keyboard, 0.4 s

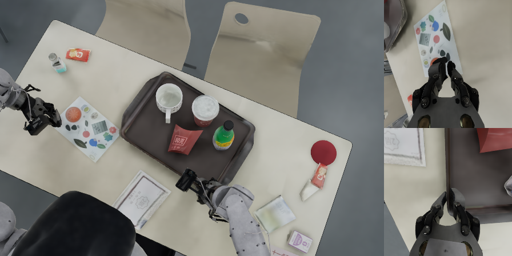R 23 1489 129, -42 86 28, 54 -1 84, 9. L -465 1492 352, 64 70 -33, -73 41 -55, 0. Camera 1530, 0 98 22, 100 0 0

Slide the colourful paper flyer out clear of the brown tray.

R> x9 L> d28 f9 w6 i1 q12 j1
